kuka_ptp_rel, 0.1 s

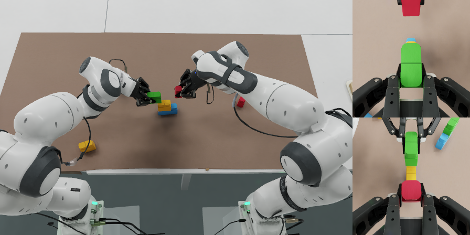R joints 20 -6 8 -130 52 132 -99, 436 -30 181, -5 64 -77, 100 8 0, 31. L joints -6 -12 -25 -141 -62 136 103, 427 82 142, 5 -64 -76, -100 -7 0, 31. Camera -180 0 1181, 44 -2 -90, -1 -100 2

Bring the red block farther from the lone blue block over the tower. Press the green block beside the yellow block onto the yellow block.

R: PTP_REL {A1 0.01, A2 -0.08, A3 0.01, A4 -0.31, A5 0.08, A6 0.19, A7 -0.16}
R: GRIP(0.0)
L: PTP_REL {A1 0.04, A2 -0.02, A3 0.00, A4 -0.03, A5 -0.01, A6 -0.03, A7 0.05}
L: GRIP(0.0)
